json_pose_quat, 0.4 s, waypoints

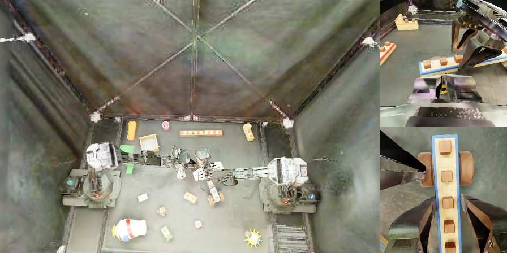R 106 -74 61, 38 12 -92, 39 -92 4, 31. L 131 -24 63, 11 -87 -47, -99 -13 1, 0. Camera -219 11 1244, 44 0 -90, 3 -100 2
{"right": {"position": [0.106, -0.074, 0.061], "rotation": [0.021, -0.958, -0.200, -0.203], "gripper": 0.031}, "left": {"position": [0.131, -0.024, 0.063], "rotation": [0.340, 0.647, -0.564, 0.384], "gripper": 0.000}}

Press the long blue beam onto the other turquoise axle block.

{"right": {"position": [0.111, -0.072, 0.063], "rotation": [0.019, -0.961, -0.191, -0.201], "gripper": 0.000}, "left": {"position": [0.132, -0.023, 0.061], "rotation": [0.340, 0.647, -0.566, 0.382]}}
